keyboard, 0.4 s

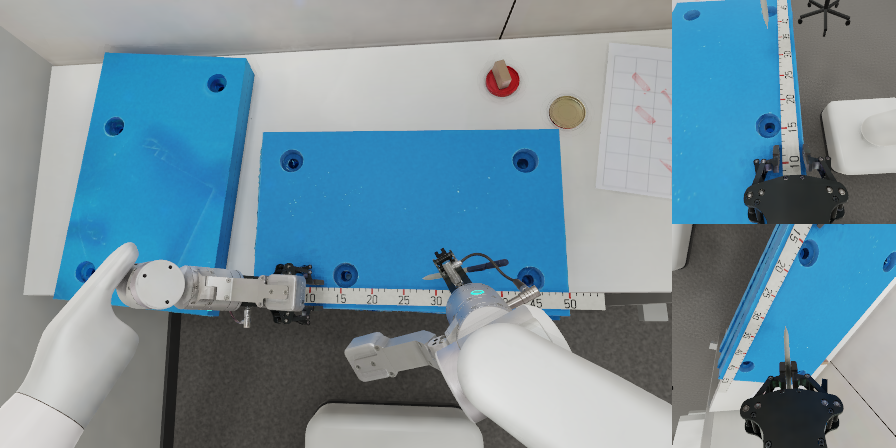R 86 627 53, -1 94 33, -50 -29 81, 8. L -118 749 34, 70 72 -1, -3 1 -100, 33. Camera 894, -11 98 19, 99 11 0

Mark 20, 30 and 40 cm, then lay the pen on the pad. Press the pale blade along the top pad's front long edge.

R> a5 f3 x8 L> r5 s1 z2
